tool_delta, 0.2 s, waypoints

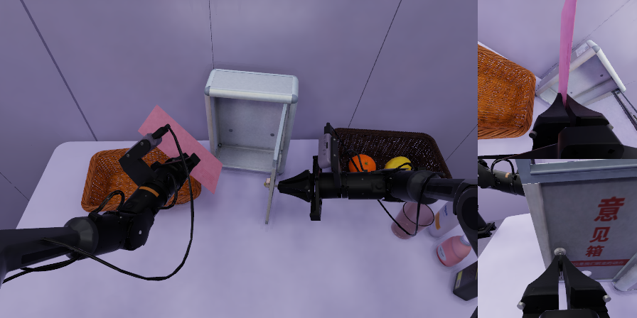R 108 559 374, -92 34 18, 20 5 98, 4. L -118 512 414, 28 33 90, 73 -69 3, 1. Camera 709, 1 78 63, 100 -1 0

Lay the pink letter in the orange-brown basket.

R500500500500500500496 L521464496514498458499
